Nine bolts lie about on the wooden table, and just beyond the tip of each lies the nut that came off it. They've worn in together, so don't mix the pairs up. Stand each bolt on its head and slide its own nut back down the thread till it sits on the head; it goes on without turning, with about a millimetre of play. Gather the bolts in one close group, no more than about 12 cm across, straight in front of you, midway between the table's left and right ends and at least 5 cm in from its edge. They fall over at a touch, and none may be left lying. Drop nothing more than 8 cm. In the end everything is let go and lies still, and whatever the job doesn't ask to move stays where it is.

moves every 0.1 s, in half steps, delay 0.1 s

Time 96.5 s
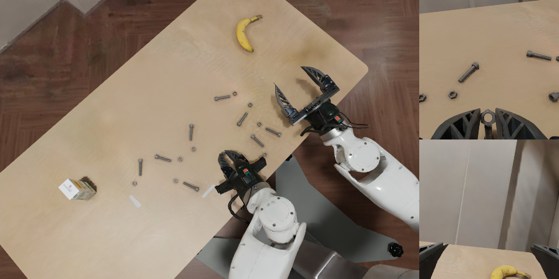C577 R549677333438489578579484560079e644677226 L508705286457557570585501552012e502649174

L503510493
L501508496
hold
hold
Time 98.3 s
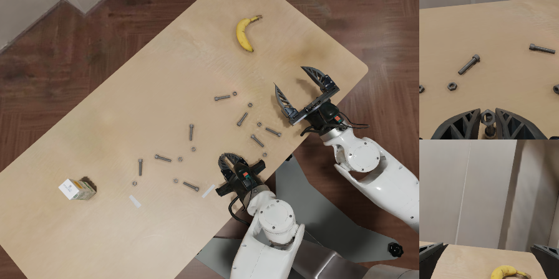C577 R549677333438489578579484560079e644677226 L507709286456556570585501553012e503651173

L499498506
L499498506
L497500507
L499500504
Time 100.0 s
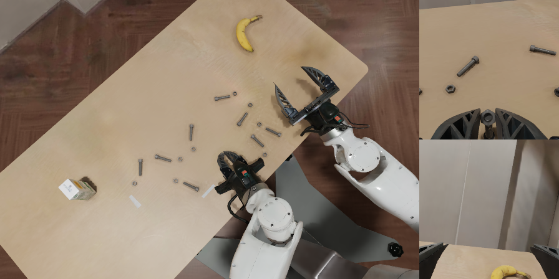C577 R549677333438489578579484560079e644677226 L507710288456557569585501553012e503651175

L500504500476500485500
L498506498469500480500
L498510498465500479500
L496514499465500479500
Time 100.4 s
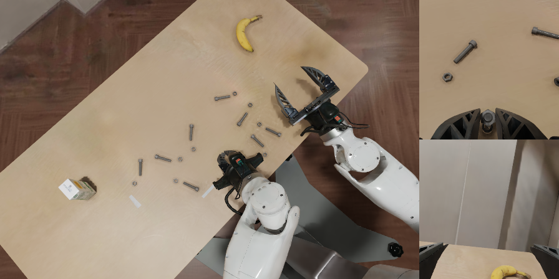C577 R549677333438489578579484560079e644677226 L508711288466576555585500553012e503648180

L496522499472500484500
L491520504481498490500
L494518501490498494514
L496510501498500498509
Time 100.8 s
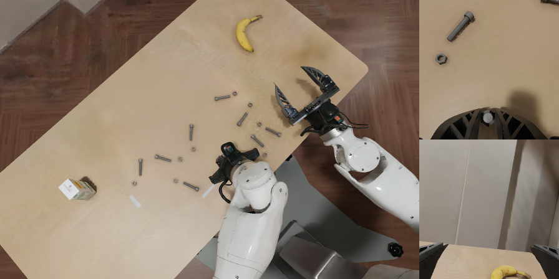C577 R549677333438489578579484560079e644677226 L507715288473586543585500553015e503647185

L500504498498500500505
hold
hold
hold
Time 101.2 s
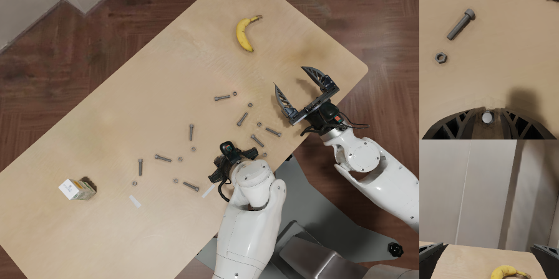C577 R549677333438489578579484560079e644677226 L507716288473586542585500553021e503647186

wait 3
L498486500
L498472500
L482440512504506501500
L465422516508512500500
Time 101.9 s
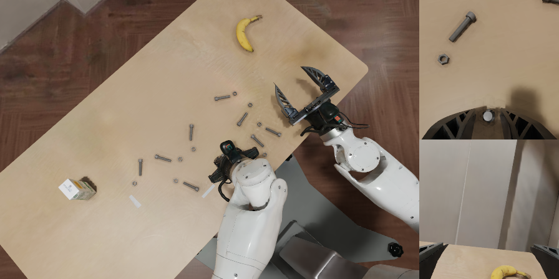C577 R549677333438489578579484560079e644677226 L507711288474587542586501551021e502645185

L444444525516526500500
L436480527523540501500
L428516518522542505500
L430528516524540507500
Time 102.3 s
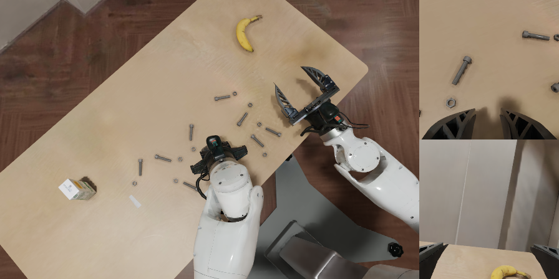C577 R549677333438489578579484560079e644677226 L496704294487578561596495527021e497639180

L438536516524538507500
L438540514525534511500
L449542518523528509500
L461544517518522508500
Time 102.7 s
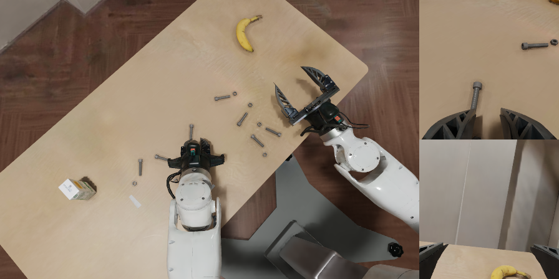C577 R549677333438489578579484560079e644677226 L487710298499566575600498503021e495637177

L479536515509510504500
L488530509
L500514508
L502506502
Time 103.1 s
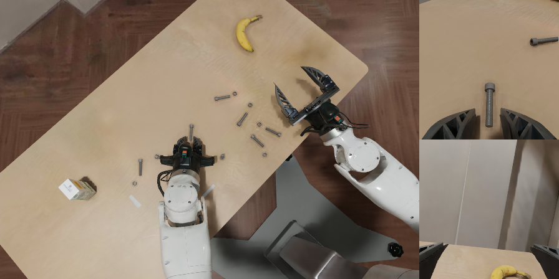C577 R549677333438489578579484560079e644677226 L483716302503562579600500496021e498640182

hold
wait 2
L501510506
L501520514
L502524518
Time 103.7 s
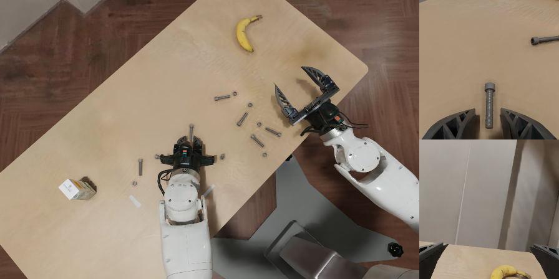C577 R549677333438489578579484560079e644677226 L483718303503561579600500496021e499641184

L502524516
L501518512
L500514508
L499508504500502500494
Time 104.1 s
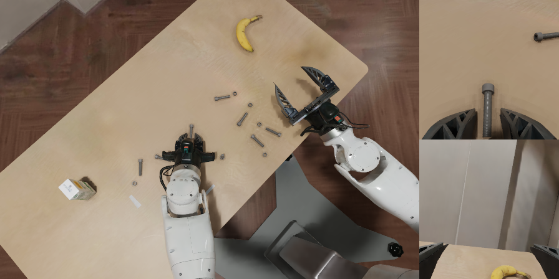C577 R549677333438489578579484560079e644677226 L483721306503562579600500496021e501642188

L500504502500502500494
L500502500500500500489
L500500502500500500491
L500500502500500500493
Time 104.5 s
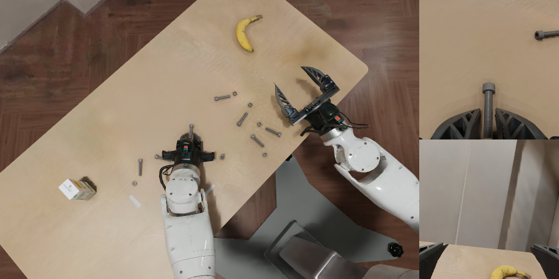C577 R549677333438489578579484560079e644677226 L483722306504562579600500495007e502643189

L500500502500500500495
L500500500500500500495
L500500500500500500495
L502488498499504506504
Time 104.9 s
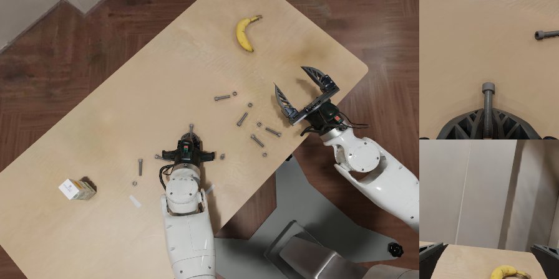C577 R549677333438489578579484560079e644677226 L483722306504562579600500495006e501642189

L503478497499508513500
L508470490497524540500
L513468483494540563500
L521470477490550574500
